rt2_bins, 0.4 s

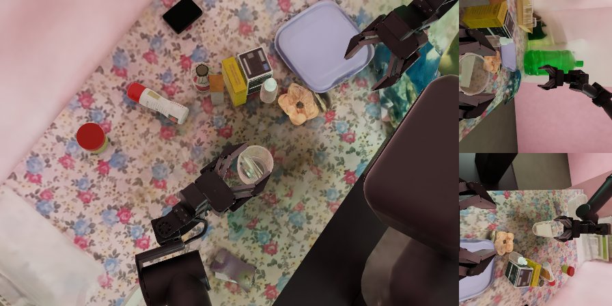R 215 -246 185, 19 67 -72, 96 -26 0, 69. L 281 2 125, -26 -97 -5, -97 25 2, 64. Camera 205 189 1199, 12 -16 -98, -81 -59 0

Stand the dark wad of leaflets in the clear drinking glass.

0 128 128 128 128 128 128 88 131 138 141 131 130 130 94
